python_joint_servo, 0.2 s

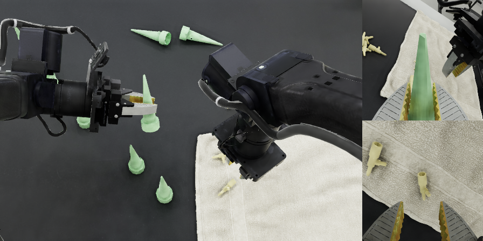R joints 34 97 61 -54 -6 87, 236 -96 85, -4 9 -100, -82 -58 -2, 26. L joints -6 106 54 -10 73 28, 325 53 155, 0 -97 -26, -85 -14 51, 16. Camera -15 1 716, 48 0 -88, -4 -100 -2
right.servo_j([0.593, 1.691, 1.071, -0.938, -0.098, 1.523])
right.gripper.move(0.026)
left.servo_j([-0.097, 1.849, 0.949, -0.175, 1.272, 0.488])
left.gripper.move(0.016)

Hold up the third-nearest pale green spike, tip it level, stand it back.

right.gripper.move(0.027)
left.servo_j([-0.001, 1.687, 0.750, 0.062, 1.180, 0.492])
left.gripper.move(0.000)
